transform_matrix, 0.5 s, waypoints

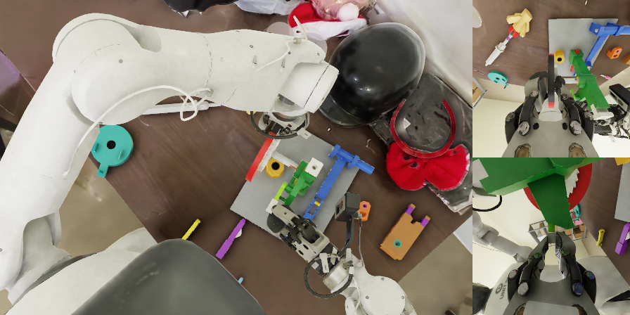R 318 3 190, 2 100 -9, -25 -9 -96, 13. L 442 112 193, -9 -2 -100, 23 -97 0, 13. Camera 203 -3 1264, 13 12 -98, 69 -72 0
right matrix: 0.967 -0.252 0.015 0.318 -0.038 -0.087 0.996 0.003 -0.250 -0.964 -0.093 0.190; gripper: 0.013
left matrix: 0.969 0.229 -0.091 0.442 0.228 -0.974 -0.017 0.112 -0.093 -0.005 -0.996 0.193; gripper: 0.013

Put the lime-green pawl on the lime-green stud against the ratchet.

right matrix: 0.967 -0.253 0.016 0.318 -0.039 -0.087 0.995 0.003 -0.251 -0.963 -0.094 0.190; gripper: 0.000
left matrix: 0.971 0.219 -0.093 0.445 0.220 -0.976 -0.007 0.099 -0.092 -0.014 -0.996 0.193; gripper: 0.000
